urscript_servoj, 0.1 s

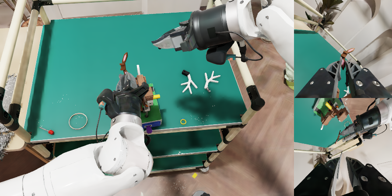R joints -1 -44 13 -77 -99 -49 -38, 557 -57 353, 29 79 -54, -82 50 29, 19. L joints 35 -60 -7 -102 -86 -43 62, 567 26 212, 99 -4 -16, 9 -71 70, 10. Camera 179 6 746, 51 -5 -86, -9 -100 1
servoj([-0.0142, -0.7646, 0.2231, -1.3416, -1.7328, -0.8557, -0.6591]) # right
rq_move(200) # right
servoj([0.6027, -1.0541, -0.1156, -1.7816, -1.5028, -0.7524, 1.0876]) # left
rq_move(225) # left

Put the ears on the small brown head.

servoj([0.0066, -0.8439, 0.1503, -1.2013, -1.8252, -0.8412, -0.8208]) # right
rq_move(202) # right
servoj([0.6027, -1.1624, -0.1150, -1.7689, -1.3689, -0.8414, 1.2401]) # left
rq_move(255) # left
